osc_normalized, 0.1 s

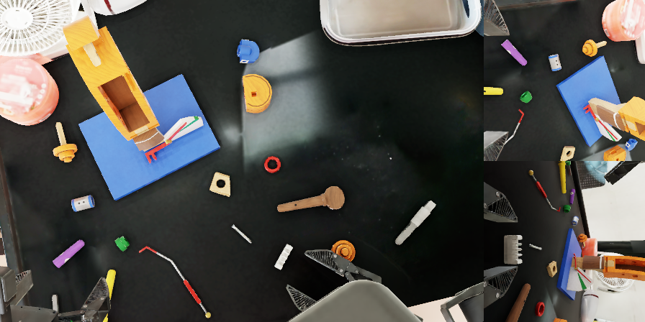R 133 -79 30, 81 53 -25, 54 -84 0, 57. L 286 230 117, 42 -39 -82, -53 -84 13, 108. Camera 190 1 928, 16 -8 -98, -46 -89 0

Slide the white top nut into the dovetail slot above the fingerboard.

[0.016, 0.011, -0.007, 0.000, 0.000, 0.000, -0.07, 0.000, 0.000, 0.000, 0.000, 0.000, 0.000, -1.00]
